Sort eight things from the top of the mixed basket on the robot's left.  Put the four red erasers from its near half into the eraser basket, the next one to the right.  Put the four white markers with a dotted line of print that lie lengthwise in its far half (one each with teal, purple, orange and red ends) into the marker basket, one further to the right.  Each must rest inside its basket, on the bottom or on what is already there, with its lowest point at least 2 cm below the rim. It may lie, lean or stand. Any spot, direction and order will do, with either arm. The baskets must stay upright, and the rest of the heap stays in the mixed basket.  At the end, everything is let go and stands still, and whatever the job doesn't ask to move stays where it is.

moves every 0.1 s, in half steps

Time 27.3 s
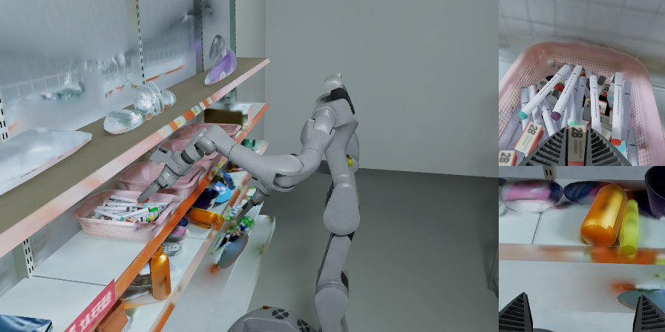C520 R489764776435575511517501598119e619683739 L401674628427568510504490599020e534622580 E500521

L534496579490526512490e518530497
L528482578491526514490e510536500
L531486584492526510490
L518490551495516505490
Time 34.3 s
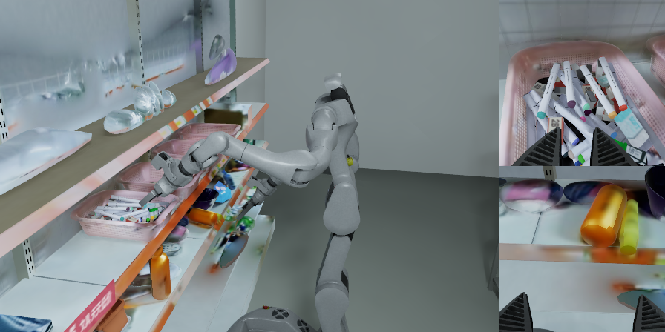C520 R489764777435575511517501598119e619683739 L406670611433565535539492592035e545616576 E500521

L494524420509492492500
L504534460507496493500
L501510485e498510500
L498494500e500510500
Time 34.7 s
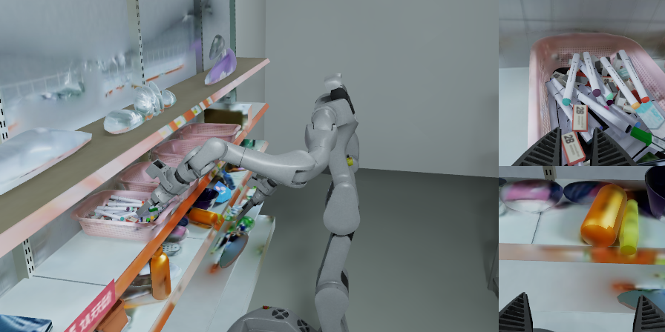C520 R489764777435575511517501598119e619683739 L406674603434567535537488592035e544616576 E500521

L499496506
L500496502
hold
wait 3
L478490511
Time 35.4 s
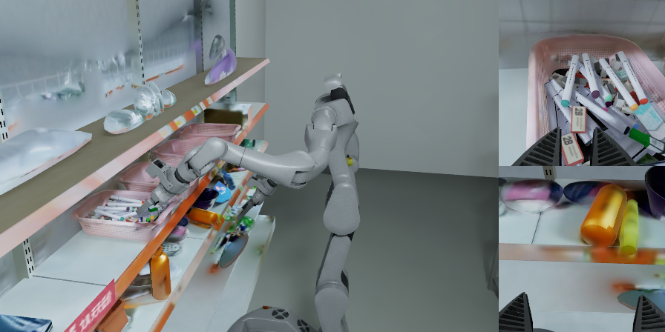C520 R489764777435575511517501599119e619683739 L406675604435567535537487592035e543617576 E500521

L455482519
L442476516502498508500e458516514
L446486515502498510500e468536512
L470536522
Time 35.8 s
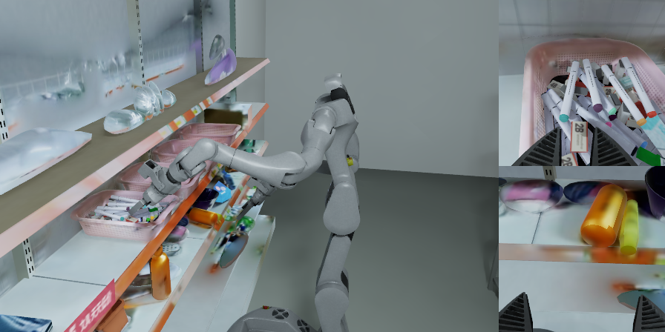C520 R489764776435575511517501599119e619683739 L398677607434567535537487592035e536619579 E500521

L476546521
L478538512
L481530508
L486520503
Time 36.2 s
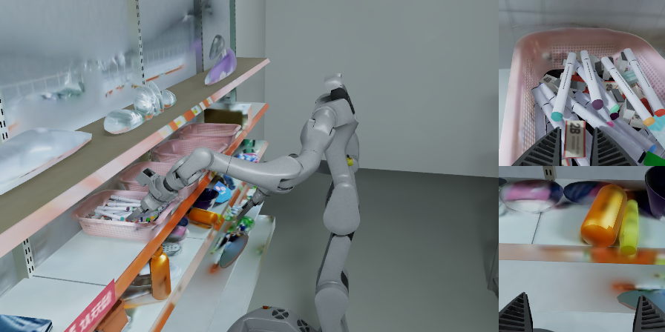C520 R489764776435575511517501599119e619683739 L395684610434566536537487592035e533624580 E500521

L490516502
L494510499e495520505
L495508497e497518505
L499506504500502500474
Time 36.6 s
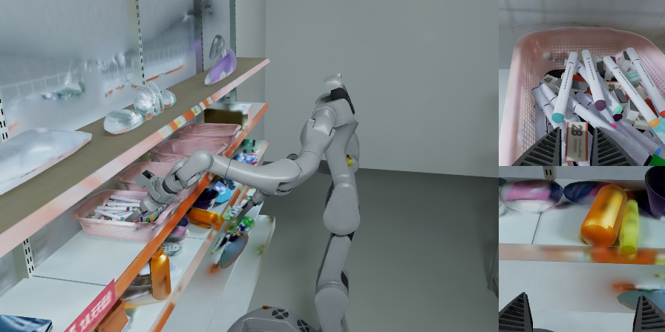C520 R489764777435575511517501599119e619683739 L394686610434566536537487592029e532626581 E500521

L500504500500500500474
L498502498500500500488
L500502498500500500490
L500500500500500500490
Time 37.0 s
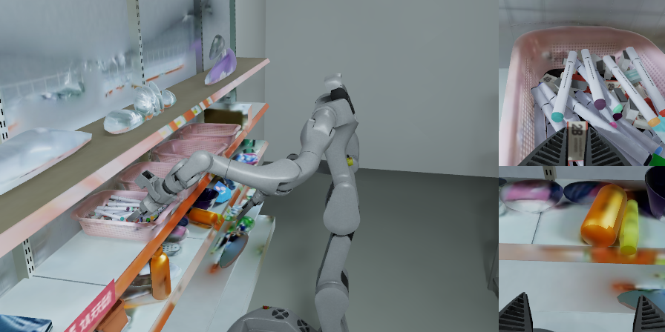C520 R489764777435575511517501599119e619683739 L394686610434566536537487592020e533626581 E500521

L500500500500500500490
L507476496
L517450493498500500490
L536450505493502504490
L551470519489502506490
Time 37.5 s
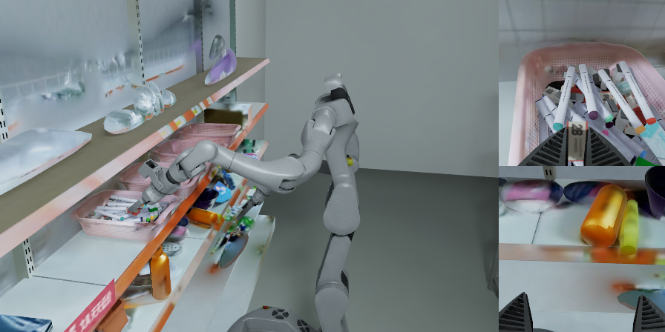C520 R489764777435575511517501599119e619683739 L397675610431564534537491592020e536624579 E500521

L552476528486504503490
L547466533488504500490
L524468520492502502490
L510494508
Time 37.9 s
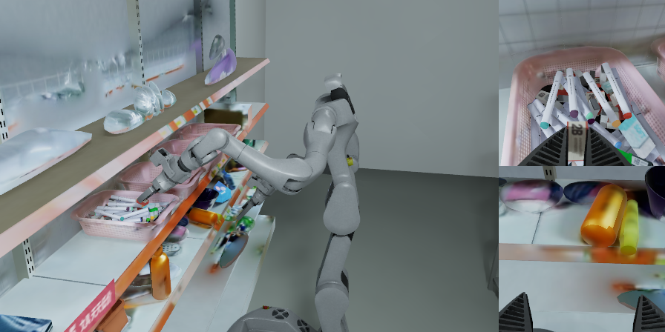C520 R489764776435575511517501599119e619683739 L404669614430565530539498592020e542624577 E500521

L505504503
L502504502
L502502502
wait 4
L501494535
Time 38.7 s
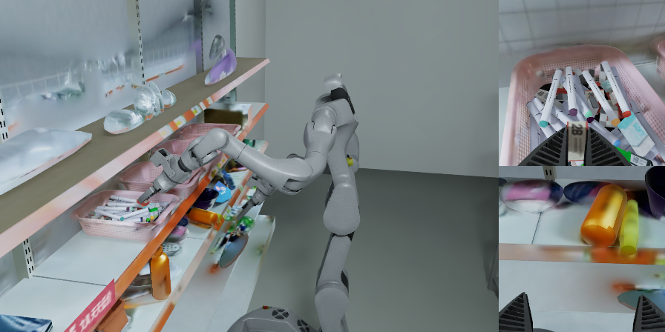C520 R489764776435575511517501599119e619683739 L404670615431566530539498592020e541625577 E500521

L501488567502502502490
L504484603503504506490
L507490621503504506490e473548520
L512494634505506505490e468548525
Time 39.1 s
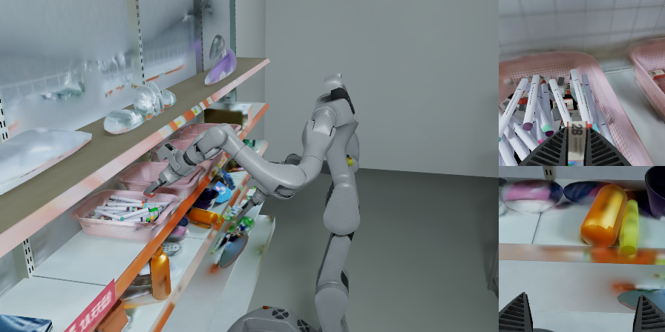C520 R489764776435575511517501599119e619683739 L406669635430564532540498592020e536633581 E500521

L509490620504504507490
L513492630504506507490
L516492642503506506490e456536537
L518488641503508506490e453524540
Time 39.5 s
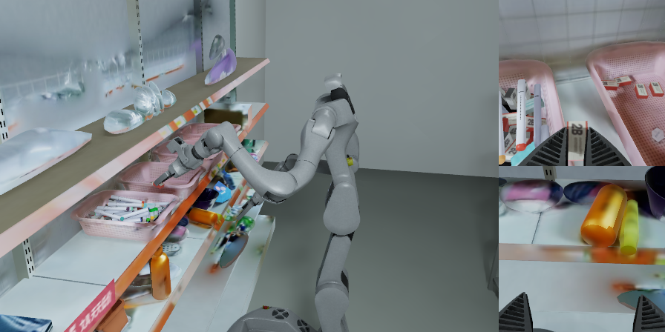C520 R489764776435575511517501599119e619683739 L410670662430562535544498590020e529642588 E500521

L513476640504508507490
L522478644505510507490
L531476647505514505490e454494534
L517488637500514500490e436466537
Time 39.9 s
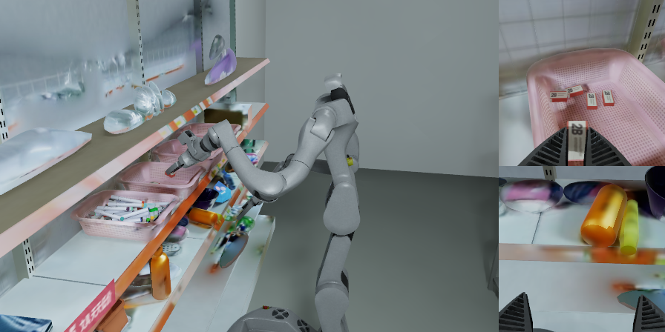C520 R489764776435575511517501599119e619683739 L416670688432561542551497586020e520646596 E500521

L491490618495508497490
L454512587494500489490
L429536563491494485490e415444578
L424566539489490484490e430444571
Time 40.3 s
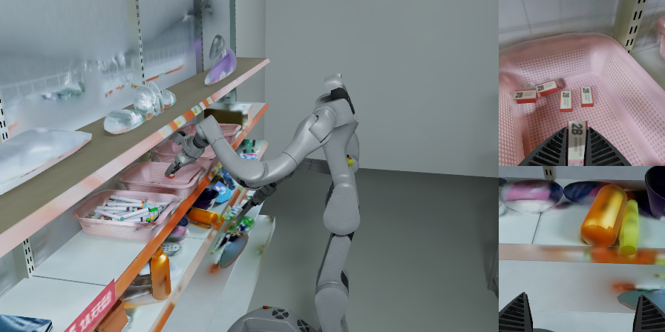C520 R489764776435575511517501599119e619683739 L412679707440570539553498585020e504638609 E500521

L424572527489488484490
L444568525494492489490
L462556526497496496490
L479534516e488480513
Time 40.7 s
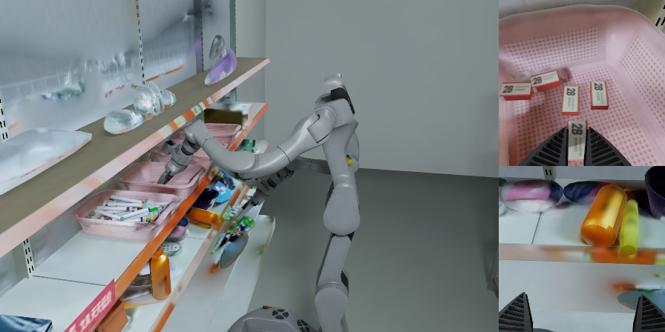C520 R489764777435575511517501598119e619683739 L401696712445577531548499588020e496633621 E500521

L488512511e490472500
L481486498503498504517
L489490498502500502517
L494494501500500500513
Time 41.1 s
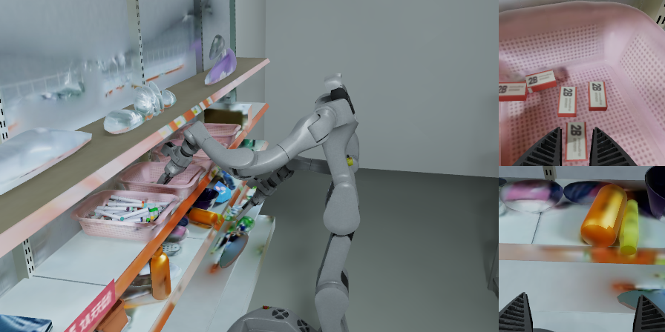C520 R489764777435575511517501598119e619683739 L399697712445577532548498588034e496630621 E500521

L494496499
L496496501
hold
hold
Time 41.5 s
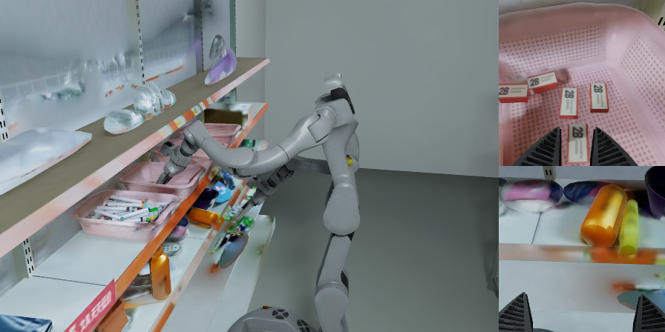C520 R489764777435575511517501598119e619683739 L399696712444577532548498588035e495630620 E500521

hold
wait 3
L516474491500500502500
L535448481503502504500
L556430475509506513500
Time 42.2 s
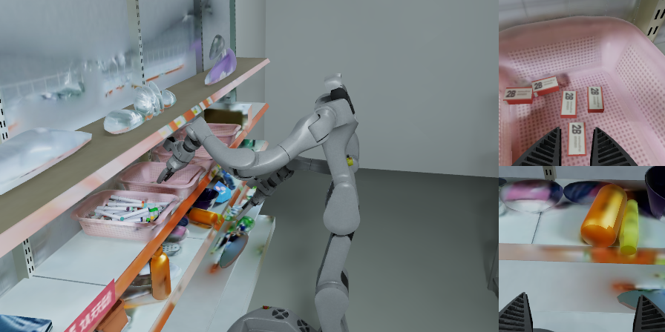C520 R489764777435575511517501598119e619683739 L403688710442574534549498587035e498630615 E500521

L569428466512508520500e561496394
L577448458512506520500e578492387
L573456447512504518500
L553464428509494513500
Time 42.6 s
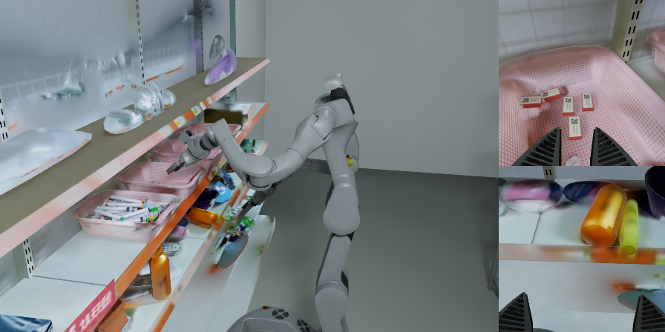C520 R489764777435575511517501598119e619683739 L416674702433562542552498586035e512629595 E500521

L533470408506482509500
L505478381503468504500
L491492361500460498500
L488498358500464498500
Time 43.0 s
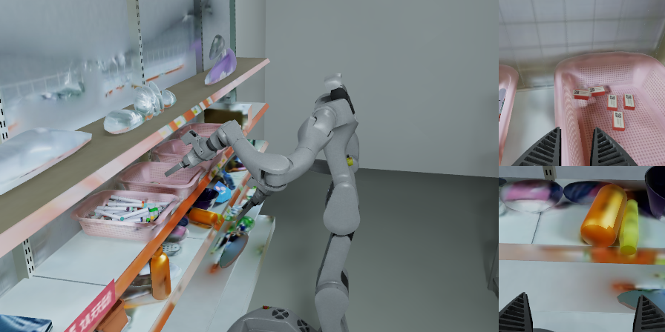C520 R489764777435575511517501598119e619683739 L416668678424559527532498595035e526622584 E500521

L493504359499470496500
L501516382499476494500
L504514405497482495500e546474483
L507514431499488494500e533500489
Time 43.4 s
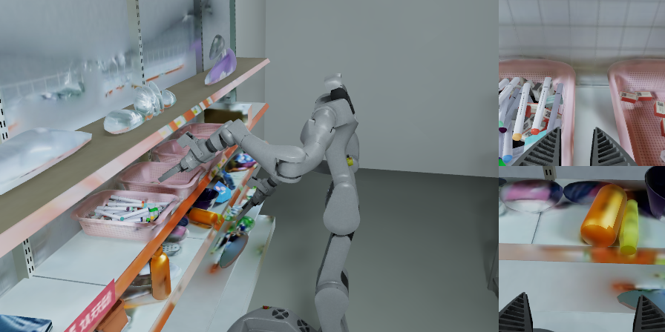C520 R489764777435575511517501598119e619683739 L414665657420559515517498598035e536612579 E500521

L512532449498492492500
L512528459498494492500
L508518460501494494500e517530493
L505512434501492494500e526554489
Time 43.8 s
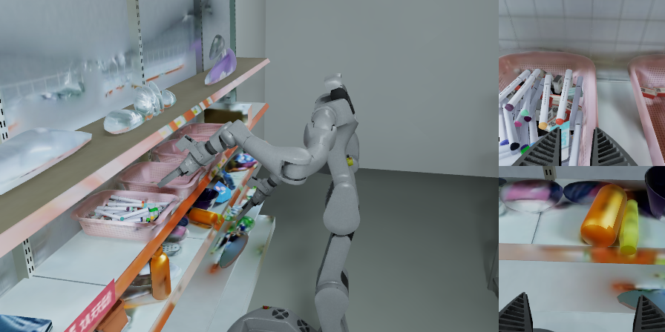C520 R489764777435575511517501598119e619683739 L415667645421561510511498599035e541614577 E500521

L511522410500488492500
L512530384500484490500
L511530369500482488500
L505528371499486484500
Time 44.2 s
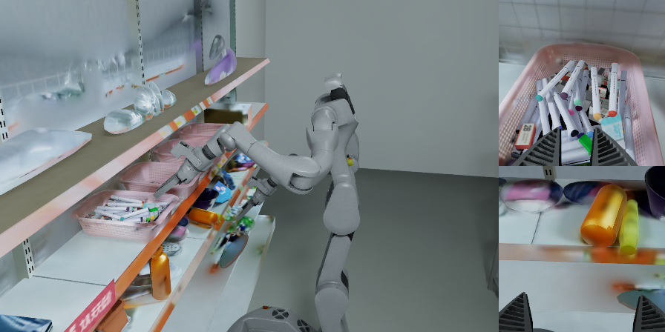C520 R489764777435575511517501598119e619683739 L416669621424565501500498600035e547621575 E500521

L497522380501490484500
L496522405501496485500
L495526422499498486500
L496512458500500492500
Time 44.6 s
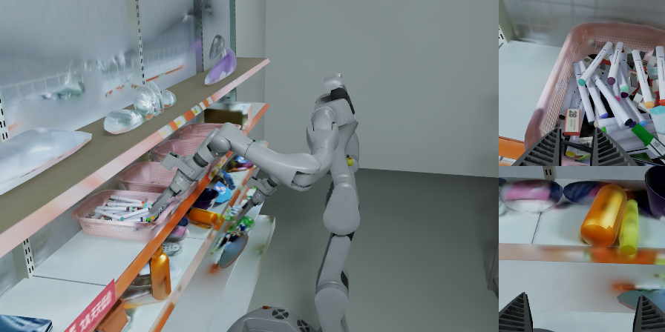C520 R489764777435575511517501598119e619683739 L415674604432573500497498600035e548619575 E500521

L497498484
L498496500
L498496500
L498496500
L498496500
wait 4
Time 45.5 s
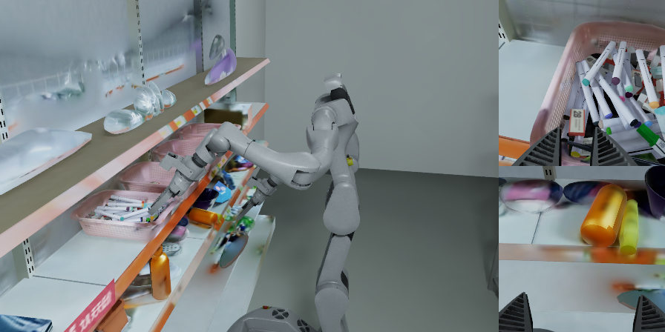C520 R489764777435575511517501598119e619683739 L415674603432573500497498600035e547617575 E500521

hold
L480500502
L460502502
L451500498e465484511
L448498494e463508509
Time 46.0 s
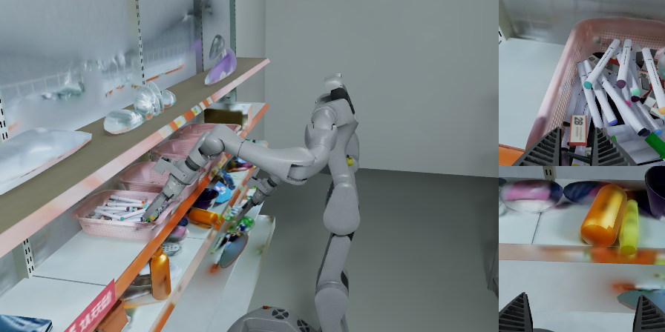C520 R489764777435575511517501598119e619683739 L409678602433575499497499600035e542614577 E500521

L456512505503500505500
L464528503
L480544504e485550507
L487536505e487550507
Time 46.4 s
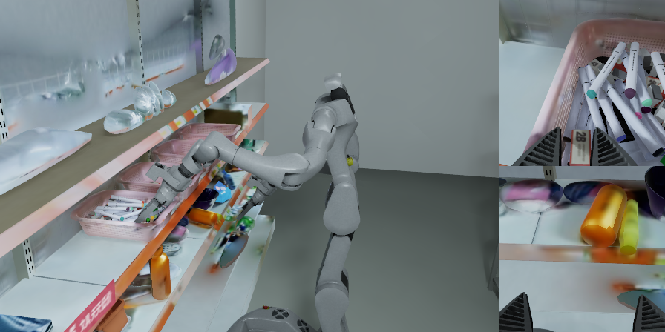C520 R489764777435575511517501598119e619683739 L403683601431573499497498600035e539619578 E500521

L496532511
L500526508
L501520504
L500514502
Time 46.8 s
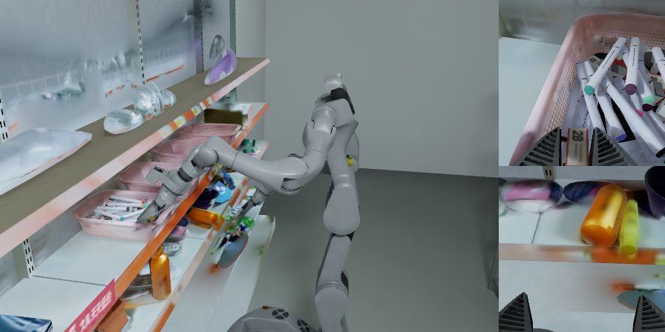C520 R489764777435575511517501598119e619683739 L402687602431573500497497600035e538624578 E500521

L502508502502500498474
L503506504500500500474
L503506504500500500487e498512502
L503506504500500500488
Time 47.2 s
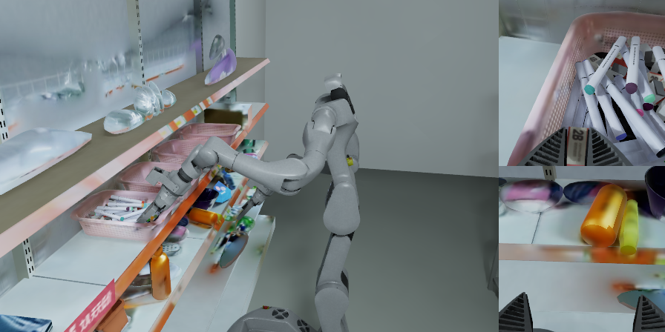C520 R489764777435575511517501598119e619683739 L402687602431572500497497600023e538624578 E500521

L502504502500500498488
L511478502500502500490
L519450504
L525442511499508506490
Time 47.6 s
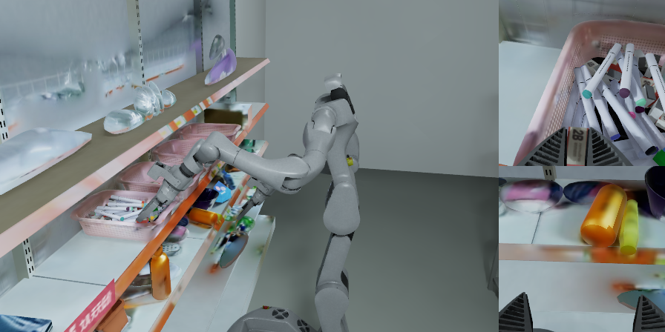C520 R489764777435575511517501598119e619683739 L403680603430571502499496600023e540623578 E500521

L524446520498514511490
L531464522498518509490
L532464526498518509490
L522486516499510504490
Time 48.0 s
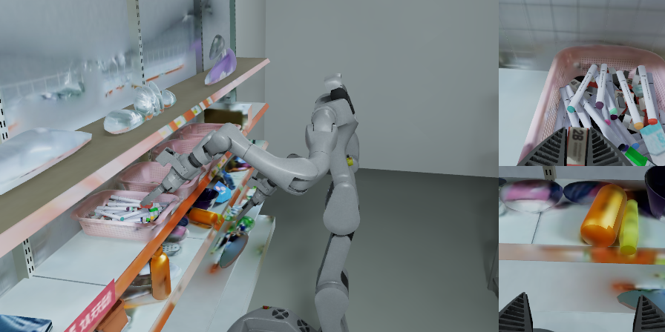C520 R489764777435575511517501598119e619683739 L408669608425566509510498599023e547624575 E500521

L511508506
L504506497
hold
hold
hold
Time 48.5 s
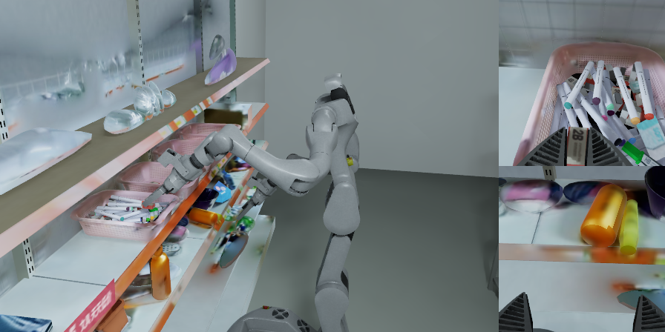C520 R489764777435575511517501598119e619683739 L409670608425566510511498599023e547625575 E500521

hold
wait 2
L496488533500506502490
L492476565500510502490
L488466604501516506490
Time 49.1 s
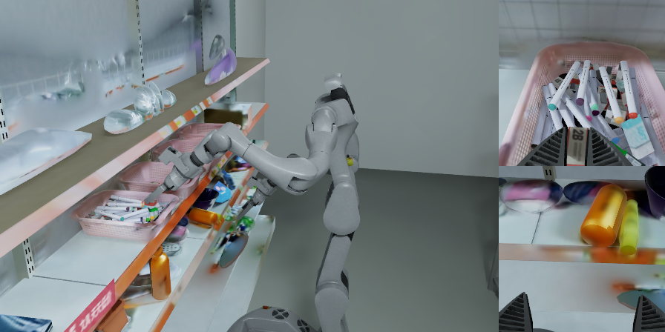C520 R489764777435575511517501598119e619683739 L409669617426566513516498599023e545623576 E500521

L486458625502518508490
L495474638502520508490
L496478635502520510490
L502486642504520509490e455536519
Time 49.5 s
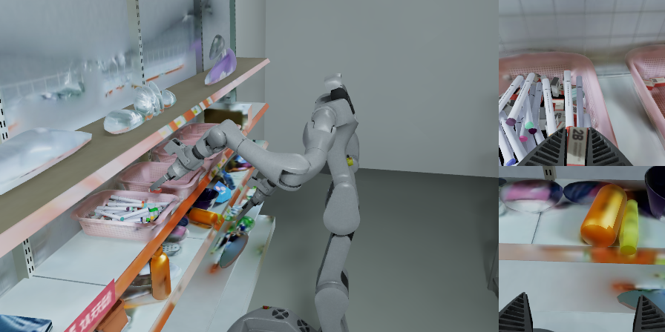C520 R489764777435575511517501598119e619683739 L409668644427564524530498595023e538621578 E500521

L502482642504520509490e448548525
L507486647504522507490
L510482645504520507490
L516482642504518507490
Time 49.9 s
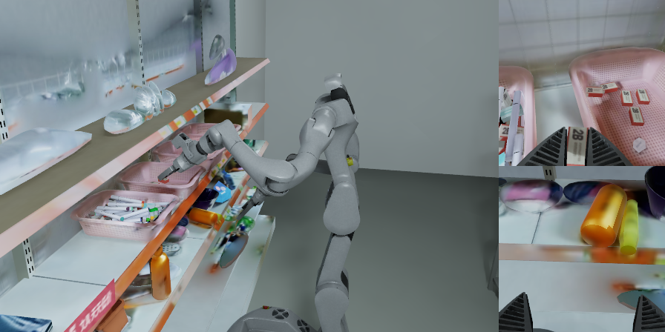C520 R489764777435575511517501598119e619683739 L412669673429561535543498590023e527629585 E500521

L522484640503518505490
L528484641503518504490
L534480642502518502490
L521498637502514500490e432504560
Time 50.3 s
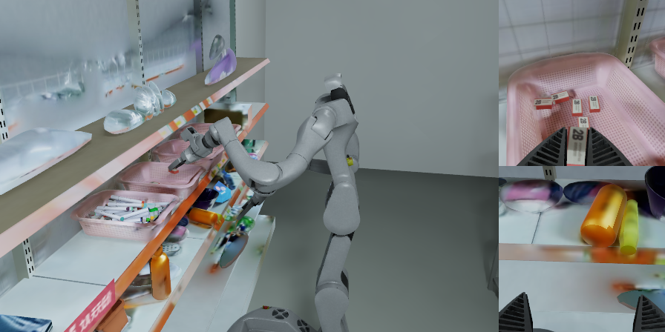C520 R489764777435575511517501598119e619683739 L417669697433560543552498585022e516635594 E500521

L500518626500510498490e432500568
L458534586497500496490
L436552559497494495490
L435574543496492493490
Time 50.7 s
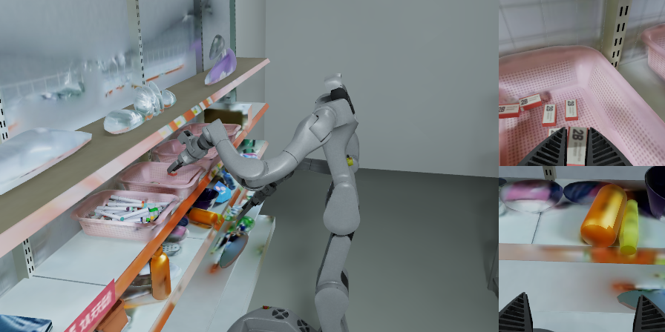C520 R489764777435575511517501598119e619683739 L411681716436564542554499584022e504637609 E500521

L441584540498492492490
L453572532499494494490
L466556525
L479530516
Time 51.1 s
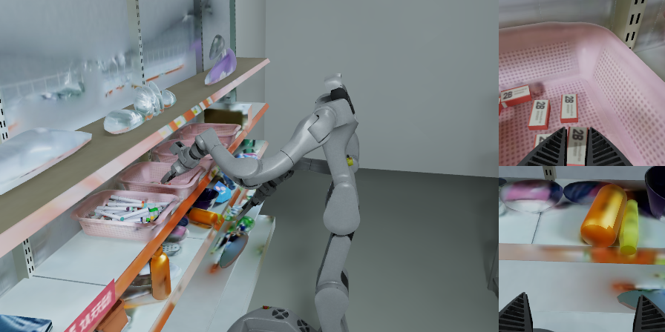C520 R489764777435575511517501598119e619683739 L402696722437567539551498586022e499639618 E500521

L487512509
L493500504500498500514
L496498503500500500514
L498498502500500500512
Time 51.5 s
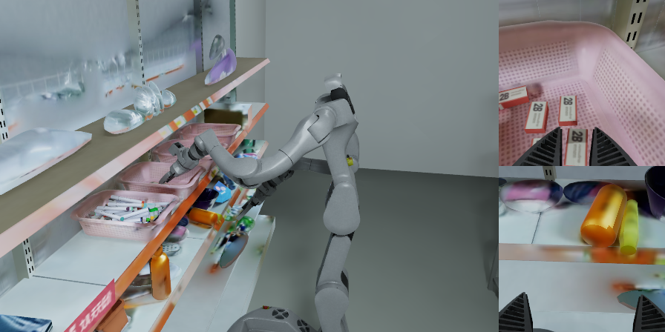C520 R489764777435575511517501598119e619683739 L401696723437567539551498586034e499639620 E500521

hold
hold
hold
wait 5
L516476491
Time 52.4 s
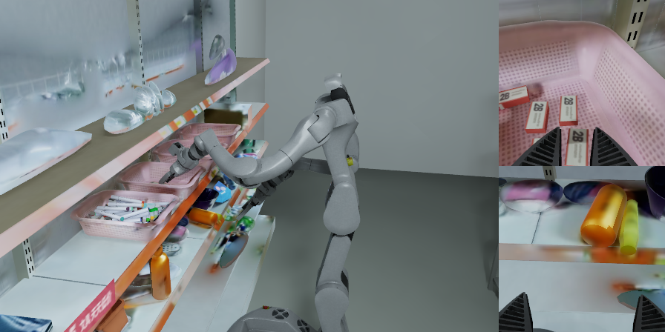C520 R489764777435575511517501598119e619683739 L402695723437567539551498586035e499639618 E500521

L531450482502502502500
L555426467504506507500
L575418459504510509500
L579424435504506509500
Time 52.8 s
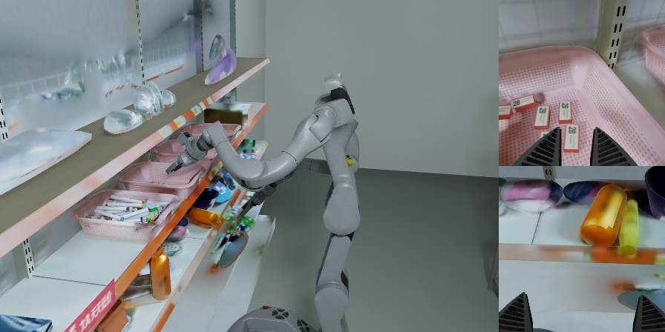C520 R489764777435575511517501598119e619683739 L413678717435562544554497584035e505637607 E500521

L571434415504502509500
L530466386501490506500
L494492365498478500500
L472504359497472496496
